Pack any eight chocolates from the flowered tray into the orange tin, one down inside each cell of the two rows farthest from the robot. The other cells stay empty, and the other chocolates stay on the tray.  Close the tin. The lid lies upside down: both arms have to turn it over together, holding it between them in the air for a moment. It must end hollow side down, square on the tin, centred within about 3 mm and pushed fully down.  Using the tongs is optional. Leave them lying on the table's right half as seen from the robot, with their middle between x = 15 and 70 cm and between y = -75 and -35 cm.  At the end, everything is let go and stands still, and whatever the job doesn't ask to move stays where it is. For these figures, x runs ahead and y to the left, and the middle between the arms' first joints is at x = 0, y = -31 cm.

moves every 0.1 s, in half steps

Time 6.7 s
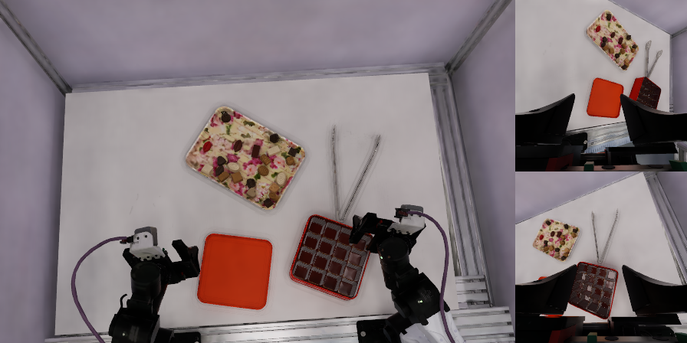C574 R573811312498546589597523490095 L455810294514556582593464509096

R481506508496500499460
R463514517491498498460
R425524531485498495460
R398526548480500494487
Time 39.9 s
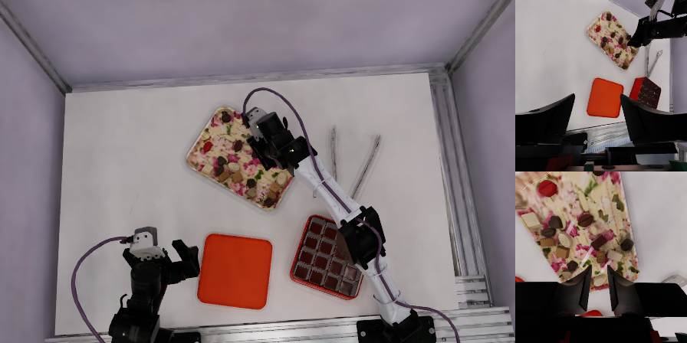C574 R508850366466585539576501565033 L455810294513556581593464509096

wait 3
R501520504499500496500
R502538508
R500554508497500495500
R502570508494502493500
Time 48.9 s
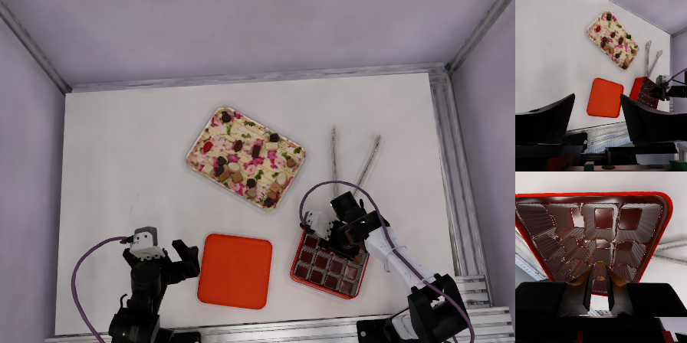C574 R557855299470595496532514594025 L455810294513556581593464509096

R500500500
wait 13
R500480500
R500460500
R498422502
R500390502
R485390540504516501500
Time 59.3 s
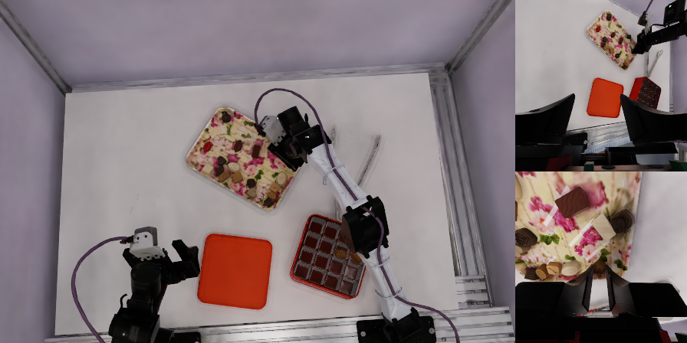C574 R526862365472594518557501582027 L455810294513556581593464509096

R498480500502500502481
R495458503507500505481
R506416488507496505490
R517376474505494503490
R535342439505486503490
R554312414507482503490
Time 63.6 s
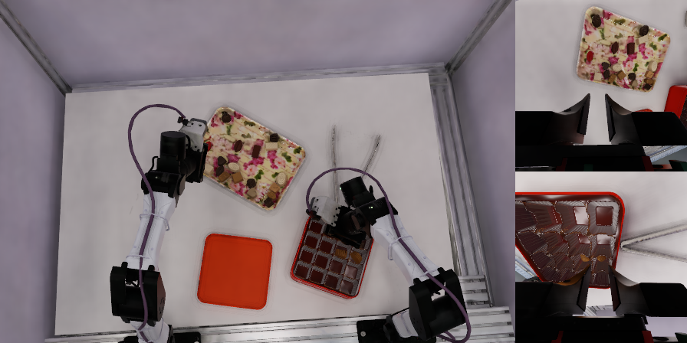C574 R561850309471596501532509594034 L464832357526579556594492467033

R504400507503504495493 L525548630481554527500
R520392498511526502507 L522562598481548523500
R537398483520550506507 L518574563478542521500
R569424468525570509505 L515576511477532515500
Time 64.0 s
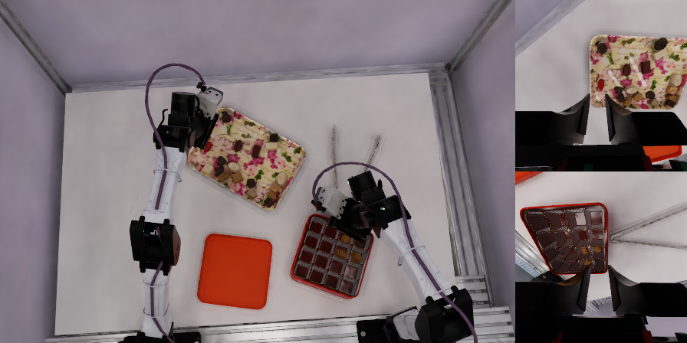C574 R563834311468594513541501591037 L466842380527583548587501451033

R589450466527582510500 L513564487481524508500
R600474469527586512500 L514538470484516504500
R598482480530586514500 L515512476492512500500
R596478490535586517500 L514502482494510499500
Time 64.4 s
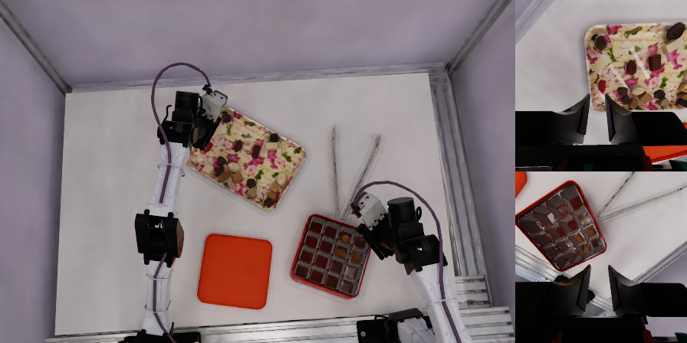C574 R576828304472589536570494571038 L465848379526587543584501446033

R595472495538586516500 L514502482494508499500
R595470495538584516500 L514500482493508497500
R595470495539584518500 L515500484495508497500
R597472494537582518500 L515500486495506497500
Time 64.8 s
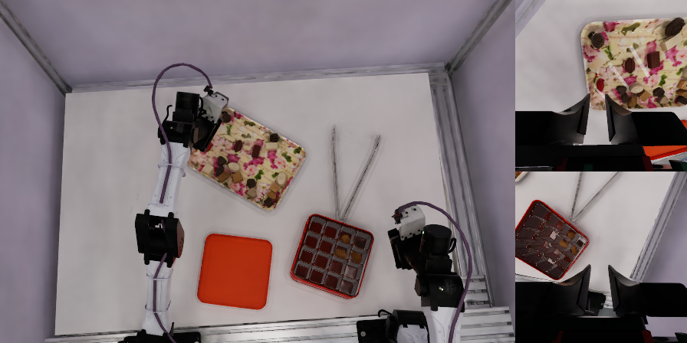C574 R593823300489576564595490529038 L466848378527587540583500444033

R597472494537582518500 L510498491
R585474497535572517500 L505498495
R574476502532562515500
R555480506528546514500 L498496502
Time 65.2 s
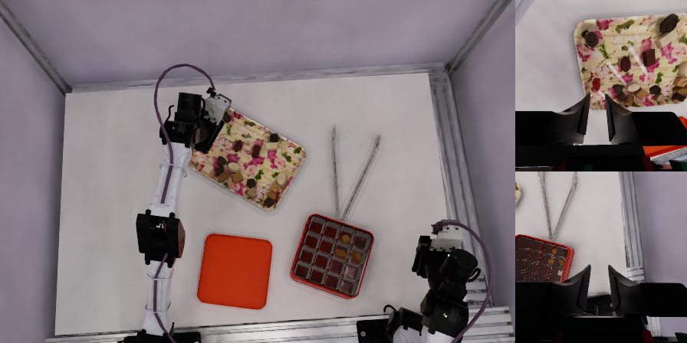C574 R607819296512564576599494489038 L468849376528588538582498443033

R541482511523534511500 L497496505
R522488516516520509500 L497496505
R510490516512510506500 L497498505
R506492517509504504500
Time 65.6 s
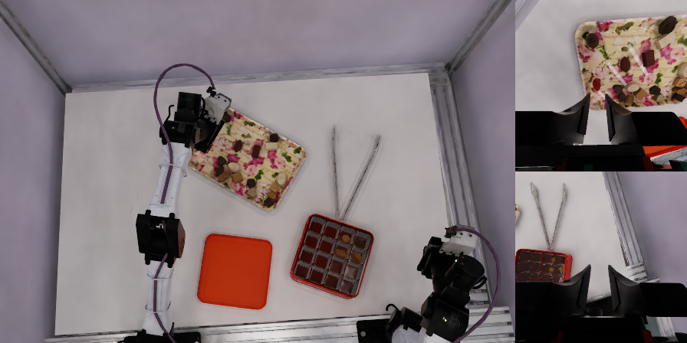C574 R610818296518561577598498479038 L468848377529588539582498443033

R505494515509504502500
R505494515506502501500
R505494515506502501500
R505496513506502501500
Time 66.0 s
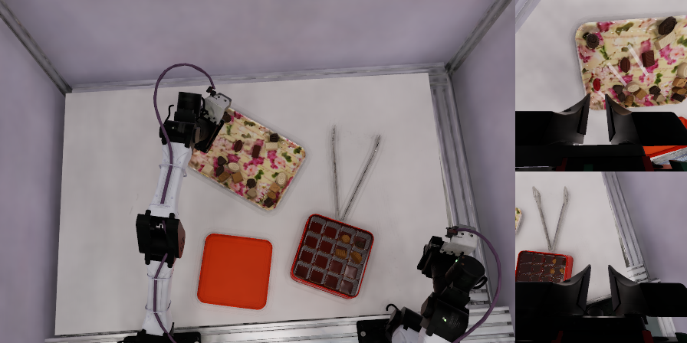C574 R610818297518559579598499478038 L468848377529588539582499443033

R505498511
R503502505
hold
hold
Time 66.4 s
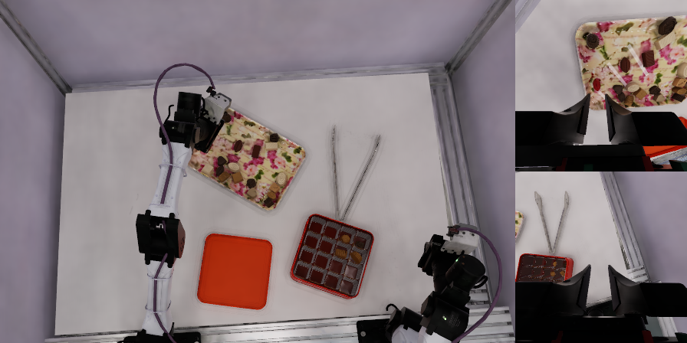C574 R611817298518557580597500478038 L468848377529588539582499443033

hold
hold
hold
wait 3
L497502503498482498500
